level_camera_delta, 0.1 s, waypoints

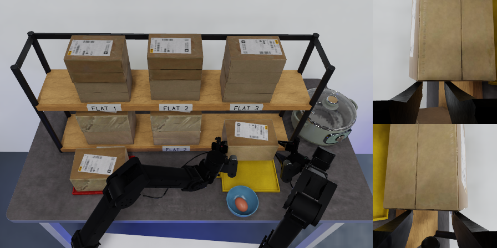R 379 963 630, -49 36 79, 0 -91 41, 50. L 168 950 629, 44 28 86, 3 95 -32, 28. Camera 1084, 2 79 61, 100 -2 0

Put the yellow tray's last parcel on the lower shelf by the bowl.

R462489530505490510499 L530490512499519493501
